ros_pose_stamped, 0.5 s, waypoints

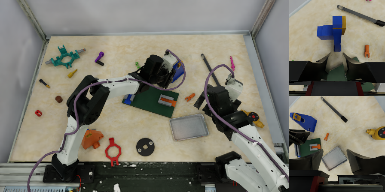R 247 -266 125, 73 -16 -66, -42 -87 -25, 86. L 435 -109 51, 58 -62 -53, -73 -69 1, 40. Camera -167 -35 953, 49 4 -87, 1 -100 -4
right_pose: {position: {x: 0.2467, y: -0.2662, z: 0.1253}, orientation: {x: -0.875, y: 0.252, z: -0.412, w: 0.025}}
right_gripper: {position: 0.0860}
left_pose: {position: {x: 0.4347, y: -0.1093, z: 0.0507}, orientation: {x: 0.803, y: -0.345, z: 0.445, w: 0.194}}
left_gripper: {position: 0.0401}

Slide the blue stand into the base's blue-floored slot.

right_pose: {position: {x: 0.2467, y: -0.2662, z: 0.1254}, orientation: {x: -0.875, y: 0.252, z: -0.412, w: 0.025}}
left_pose: {position: {x: 0.4488, y: -0.1256, z: 0.0471}, orientation: {x: 0.795, y: -0.341, z: 0.459, w: 0.202}}
left_gripper: {position: 0.0403}
